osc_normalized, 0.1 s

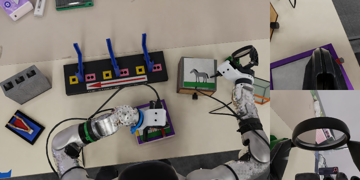R 399 -389 106, 93 -29 -22, 8 -41 91, 79. L 192 -98 98, -15 -81 -57, -99 17 1, 0. Camera 70 17 958, 28 -3 -96, -11 -99 0

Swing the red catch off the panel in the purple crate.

[0.000, 0.000, 0.000, 0.000, 0.000, 0.000, -1.00, -0.006, -0.037, -0.035, 0.000, 0.000, 0.000, 1.00]
